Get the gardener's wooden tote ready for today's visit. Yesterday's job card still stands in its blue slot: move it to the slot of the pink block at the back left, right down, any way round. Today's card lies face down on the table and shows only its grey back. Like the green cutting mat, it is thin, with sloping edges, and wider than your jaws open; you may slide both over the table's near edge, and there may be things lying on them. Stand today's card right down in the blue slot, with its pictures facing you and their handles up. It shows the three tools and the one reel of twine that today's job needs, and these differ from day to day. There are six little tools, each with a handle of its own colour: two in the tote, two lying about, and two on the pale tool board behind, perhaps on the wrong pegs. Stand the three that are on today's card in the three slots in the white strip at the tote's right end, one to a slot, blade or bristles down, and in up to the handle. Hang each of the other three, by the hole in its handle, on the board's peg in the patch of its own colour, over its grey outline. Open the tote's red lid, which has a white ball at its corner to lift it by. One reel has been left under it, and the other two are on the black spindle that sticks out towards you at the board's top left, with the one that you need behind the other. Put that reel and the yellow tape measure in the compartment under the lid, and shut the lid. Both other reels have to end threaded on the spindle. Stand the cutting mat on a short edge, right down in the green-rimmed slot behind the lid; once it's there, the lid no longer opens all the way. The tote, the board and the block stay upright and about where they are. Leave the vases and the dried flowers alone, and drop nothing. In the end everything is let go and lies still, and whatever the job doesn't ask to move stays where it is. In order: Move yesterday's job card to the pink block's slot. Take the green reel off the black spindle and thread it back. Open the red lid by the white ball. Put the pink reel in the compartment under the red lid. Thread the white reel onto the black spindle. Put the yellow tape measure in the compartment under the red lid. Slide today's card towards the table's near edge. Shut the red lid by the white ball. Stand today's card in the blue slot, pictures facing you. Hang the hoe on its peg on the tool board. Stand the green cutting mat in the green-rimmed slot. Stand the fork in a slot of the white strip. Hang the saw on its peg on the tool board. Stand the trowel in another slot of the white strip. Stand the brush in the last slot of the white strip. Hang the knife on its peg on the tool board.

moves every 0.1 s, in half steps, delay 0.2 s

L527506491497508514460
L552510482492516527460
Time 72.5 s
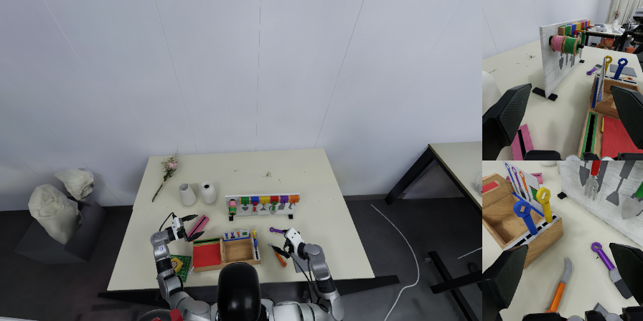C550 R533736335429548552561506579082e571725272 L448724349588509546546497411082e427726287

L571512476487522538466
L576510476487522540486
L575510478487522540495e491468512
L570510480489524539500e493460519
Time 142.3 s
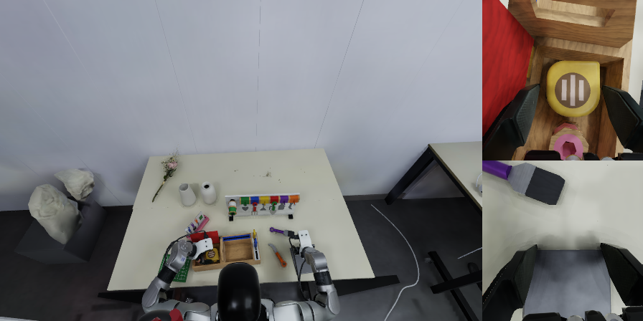C550 R562767338493584554599500513063e570727275 L459756326558580515526499403064e418717277

R502514451491500501500 L496432499497496497500
R501512453491500501500e509490465 L493432495497492492500
R503512454491500501500e509488465 L469438497497480486478
R503514454491500501500 L452442496496470481478
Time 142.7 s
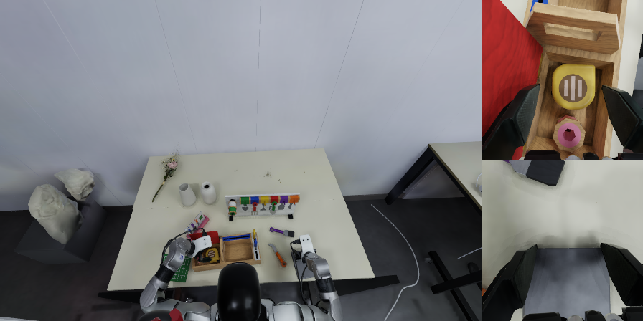C550 R563767333493583555599500513063e571727270 L458748326557580516528500404064e417714277

R499514463493500502500 L464460499498476484488
R499514463491500501500 L462454505500476483500
R500516461491500501500 L451452505498474482500
R502516462491500501500 L445454504500474483500
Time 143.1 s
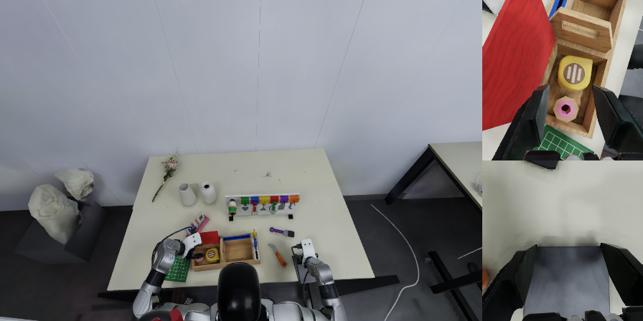C550 R563767329493583555599500513063e572725265 L451740325560576523541495409043e415709272

R503516460491500501500 L447450509503474482500
R501516458491500501500 L444446513502472479500
R503516460491500501500 L450452513502474484500
R501516470489500500500 L452456520501470481500
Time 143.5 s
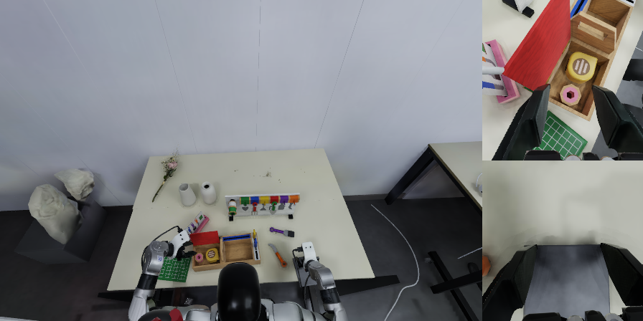C550 R564767325493583556599500513063e572725261 L442734326562571532554490417043e415706268

R500516477489500500500 L451456528500466478500
R500504483504500501500 L456456543501460475500
R500492489518500503500 L465468546499458476500
R499478497530500505500 L486492546497466480500
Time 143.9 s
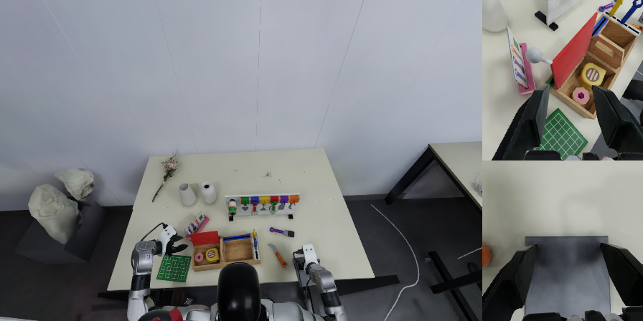C550 R564766323492583556599500513063e572724258 L433725331563563546567486428043e415704268

R500468506537500504500 L503510542495474485500
R505462491539494498500 L517524534495486492500
R508460473542488492500 L522528526495494496500
R511466449537482487500 L519524516
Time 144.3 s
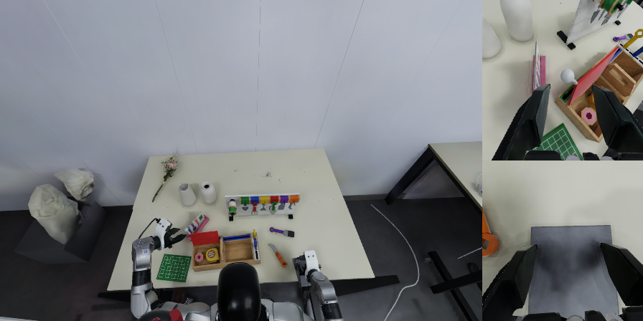C550 R563765320489575566599503513063e570725249 L431722340559556558578479441043e415706273

R510468440535478486500 L513518510
R508472458527480487500 L507510505
R507476455525480486500 L506506502
R508484452522482487500 L504502500
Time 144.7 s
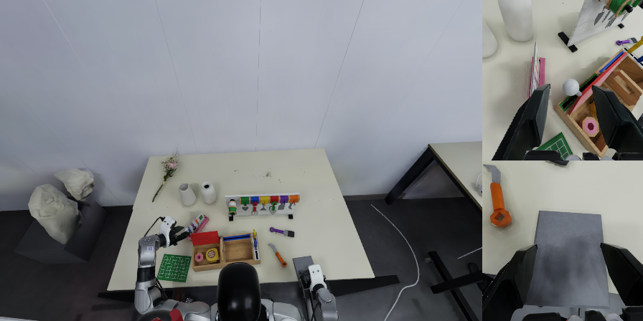C550 R565762310485561578598496521063e563721234 L434726343559556558579477443043e416709276

R510488442520486488500 L503502499
R505492465513488490500
R503494469508490490500
R505496470507492492500
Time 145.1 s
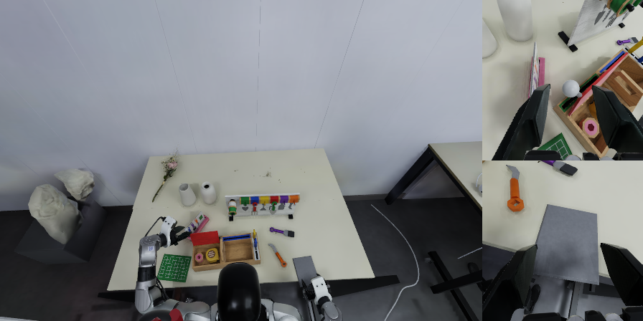C550 R566759302481552583595488529063e557720226 L434726343559556558579477443043e416709276

R507496464507494494500
R506498468506494496500
R505498472504496495500
R503500475504496495500
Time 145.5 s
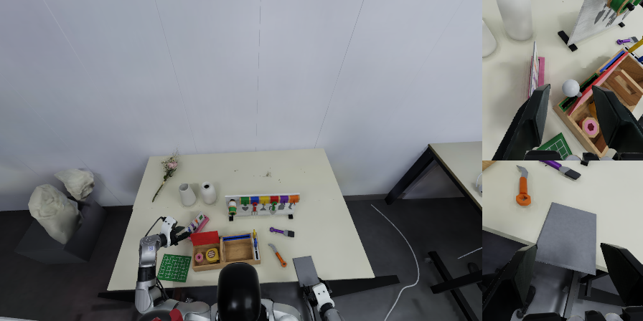C550 R566758298478548585593484534063e554719224 L434726343559557558579477443043e416709276

R503500475502496494500
R503500475501496496500
R504500478501498496500
R505500482
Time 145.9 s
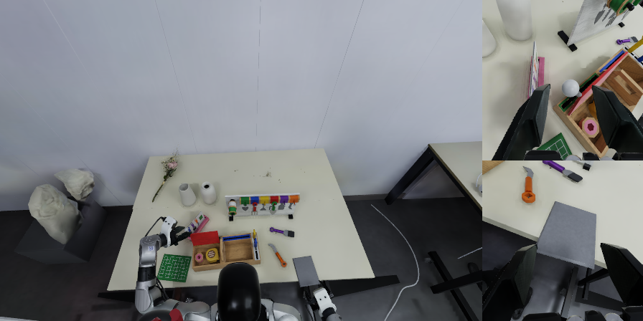C550 R567758295476545586591481536063e552720223 L434726343559557558579477443043e416709276

R503502486
R502502490
R502504490
R502504490
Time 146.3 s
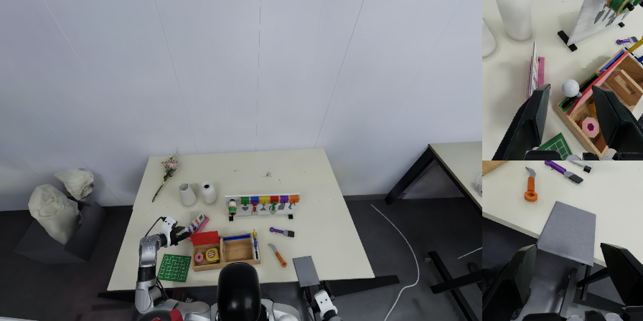C550 R567757293475544586591479537063e552720223 L434726343559557558579477443043e416709276

R502504490
R502502494
hold
hold
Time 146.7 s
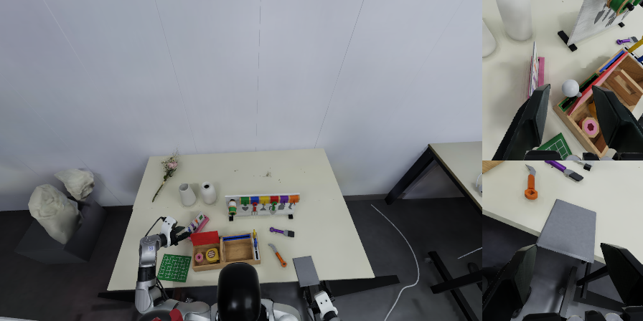C550 R567758292476545586591479537063e551719223 L434726343559557558579477443043e416709276

hold
R495506528490506503500 L500500500500500500468
R493510557479512505500 L500500500500500500468
R489512567476514508500 L500500500500498500481
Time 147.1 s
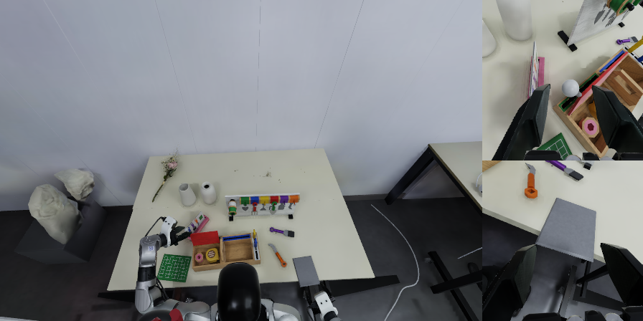C550 R568758293477546586591479536063e552719223 L434726343559557558579477443036e416709276

R485512571475516510500 L502500501501500498494
R486514574472520511500 L502500501501500498494
R485512567475516510500 L502500501501500498494
R487514566472516511500 L502500501501500498504
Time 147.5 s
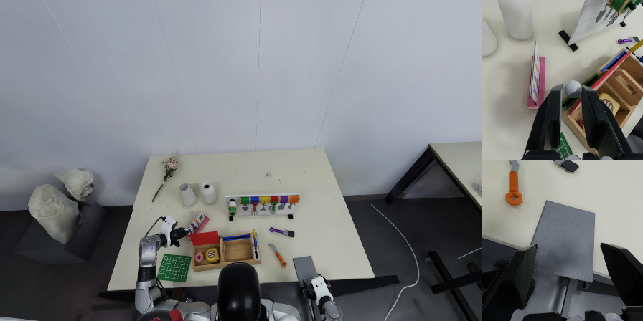C550 R567759304482557580594485531063e559719229 L434726343558557558579477443017e416709276

R488518568470518510500
R487516561471516508500
R490524554467518509500 L504496478505502504500
R490528558462518509500 L506492457510504508500
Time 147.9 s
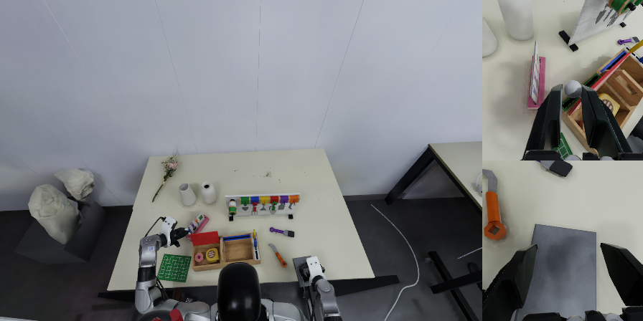C550 R565760318487567573597493524063e569722243 L434726343558557558579477443017e416709275

R492524544467514507500 L507488460510504508500
R499536514469508503500 L508496458507502509500
R501548498468504498500 L509500450508502512500
R500538500477500498500 L509504439511504515500
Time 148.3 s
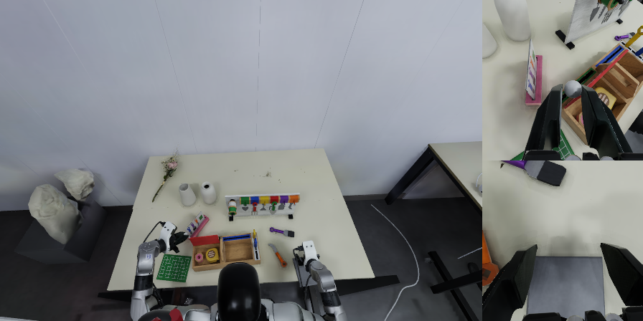C550 R563763328490578562599500515063e572725261 L435725337558555560579482441017e415709268

R499528497484500496500 L509508439513504516500
R502518484490500498500 L509516439511506515500
R502516473492500499500 L509524439509504516500
R503512465494498500500 L507532443506502513500
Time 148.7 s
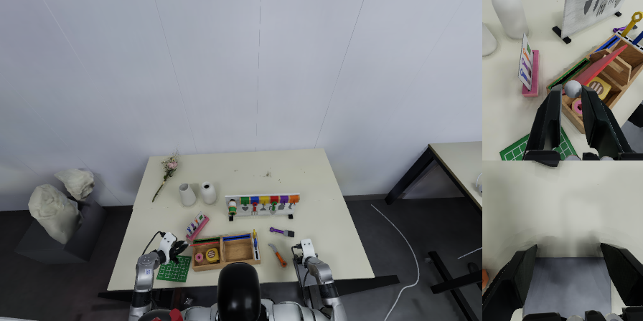C550 R563767329492584554599500514063e572725265 L436727327555554563579491439017e415714258

R503512458492498499500 L508536445505498510500
R504512457491498501500 L506542451502496507500
R505512455491500501500 L507548455500496506500
R504514463489500500500 L506552462500496506500
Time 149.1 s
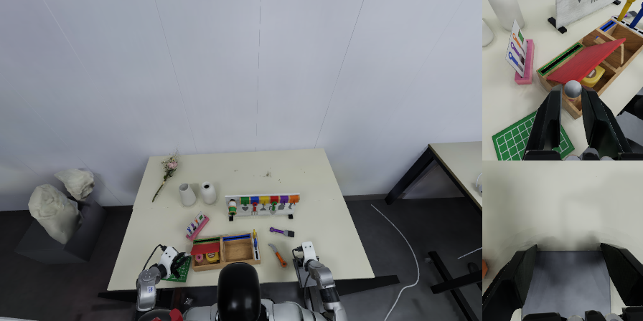C550 R564767326492583556599500514063e572725262 L437732317552554566580497440017e418721247

R499514474489500500500 L507556466500494506500
R499500487504500501500 L505560472499494504500
R499488491518500503500 L504562478497496503500
R498476499530498505500 L507558483497498503500
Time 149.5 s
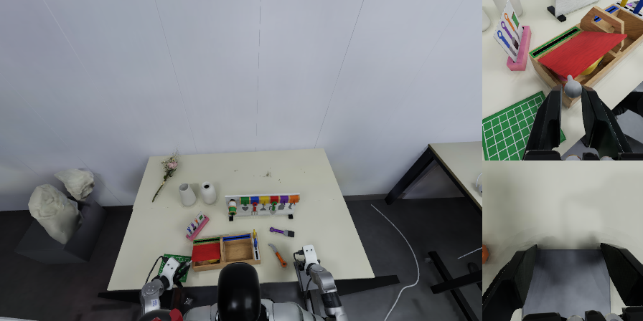C550 R564767323492583556599500514063e572724257 L438740311549554569582498443017e424726238

R498464510537498504500 L504556489499498504500
R502462494539492498500 L503544493
R505460476541486494500 L504534495
R508460458539480487500 L503520497
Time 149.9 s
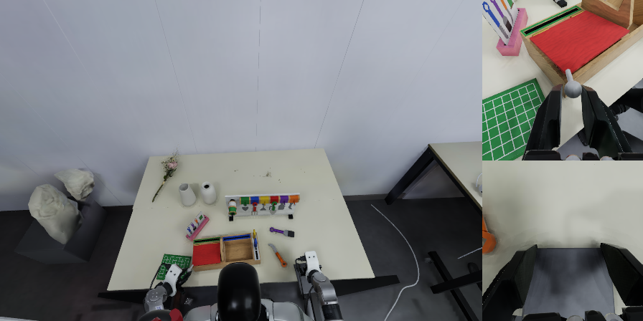C550 R564766319489575566599503513063e570724248 L438749308547555570584498446017e429729234

R508460452538476485500 L503512497
R505468465529480486500 L503508497
R506472464527480487500 L503508497
R505480459522482487500 L503508497
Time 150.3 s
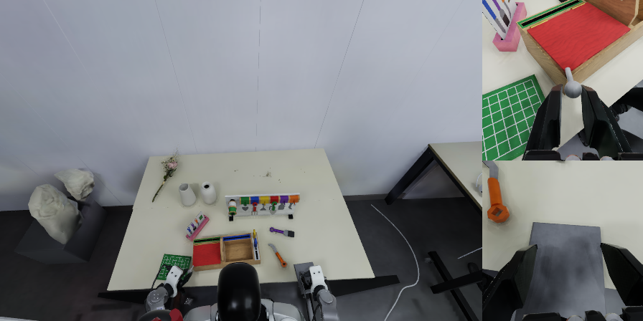C550 R566763309486562577598496521063e563721233 L438751308546555570584498446017e430730233

R508484452520484488500 L503508497
R503486475514486492500 L503504497
R502490479513488494500 L505504498
R502492477511490494500 L504504500
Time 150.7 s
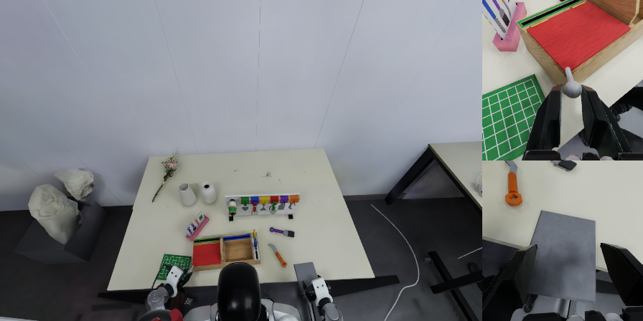C550 R567760301482553583595488529063e557719226 L438752308546555570584499446017e430730233

R504494474511492494500 L504504500
R503494480508492495500 L503504497
R503496482508494497500 L503504497
R502496484505496498500 L503504497
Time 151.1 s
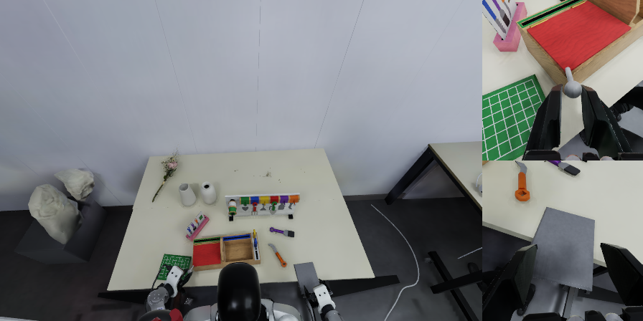C550 R567759296478549585593484533063e554719224 L438752308546555570584499446017e430730233

R502496484505496498500 L503504497
R501496486506496496500 L503504497
R503496486505496498500 L503504497
R503498493 L503504499
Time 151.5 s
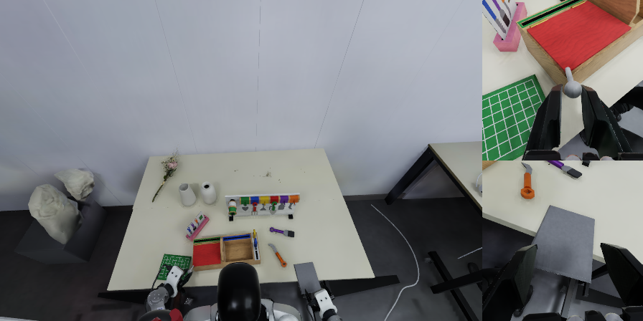C550 R568758293477546586592481535063e552719223 L438752308546555570584499446017e430730233

R501498496 L503504499
L503504497
L503504497
L503504497
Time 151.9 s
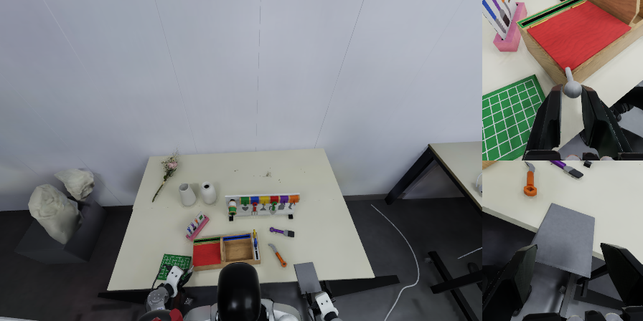C550 R568759292476546586591480537063e551720223 L438752308546555570584499446017e430730233

L503504497
L503504497
L503504497
L503504497
L503504497
L503504497
L503504499
L503504499
R497498503494500483469 L503504497496500499526
R493498506489500468469 L503504497496500499526
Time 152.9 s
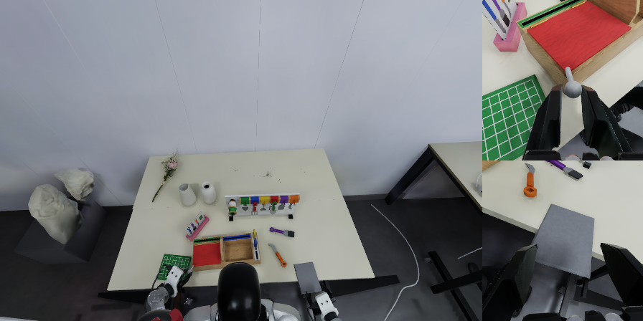C550 R568758292476545586591480536063e551719223 L438752308546555570584500446017e430730233

R491500507485498456481 L501502498497498501516
R492502505486498452500
R496504499492500450500 L489480483
R496506494494500448500 L478460463496500499500
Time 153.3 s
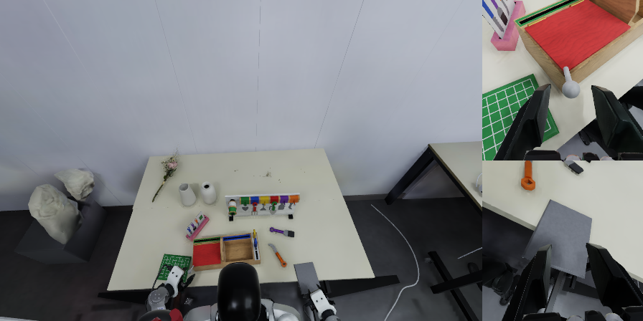C550 R567757293485553583587467537033e550716221 L439752308546555570584499446041e430730233

R498510489500496451500 L489446474505508491500
R498512484505494453500 L507442494515516484500
R499516480514490454500 L525446514522522476500
R499520476517486457500 L535450520523526474500
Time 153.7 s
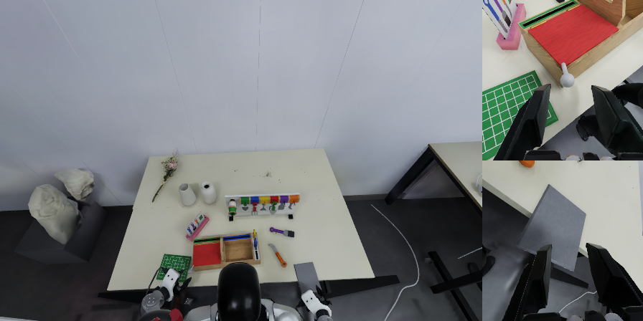C550 R567758291501556583574443537033e546715219 L437746304549554568582497443041e430728231

R494522476520482460500 L541454522523528473500
R493522480524478464500 L547460523524530471500
R489524483526476467500 L547462523523528468500
R489524483525474469500 L549462523523528468500
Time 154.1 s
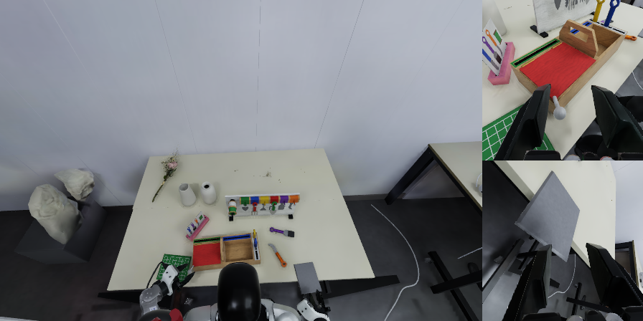C550 R568760288509545589554423534033e541717218 L443738307566536566572496431041e428731236

R489524483526474471500 L547462523522530470500
R489526485526472471500 L547462523522530470500
R489526489525472473500 L540468518519526473500
R488526491523472473500 L535472514516524474500
